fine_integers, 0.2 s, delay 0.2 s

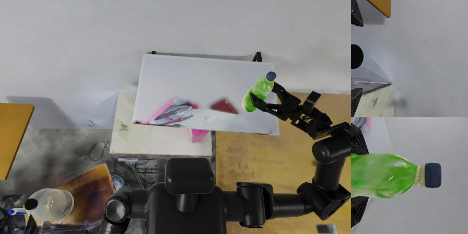R 431 -273 590, 68 72 -15, 73 -68 2, 63. L -32 697 337, 97 2 -25, 2 -100 -1, 94. Camera -2 25 1338, 38 2 -92, 2 -100 -1
43115,-27345,59032,-18880,-8419,-16316,6265,-3220,69739,33664,-24701,-79,-19083,9433

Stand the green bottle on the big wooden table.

44191,-31437,59146,-19170,-7217,-17404,4483,-3201,69732,33658,-24700,-72,-19099,9457
